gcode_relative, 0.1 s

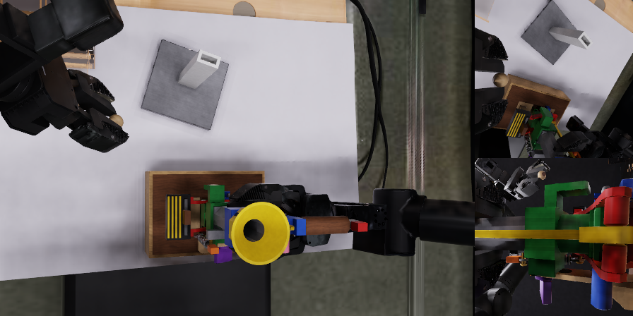R 221 13 265, 1 98 22, -100 1 -2, 38. L 364 184 286, -14 -58 -81, -89 -29 36, 19. Camera 292 202 876, 4 -30 -95, -1 -95 30

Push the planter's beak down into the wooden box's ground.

T1 G91 G1 X0.0 Y0.0 Z0.0 A0.0 B0.0 C0.0 S0.0
T2 G91 G1 X-8.1 Y-11.5 Z11.8 A-1.3 B-0.7 C-4.0 S12.8
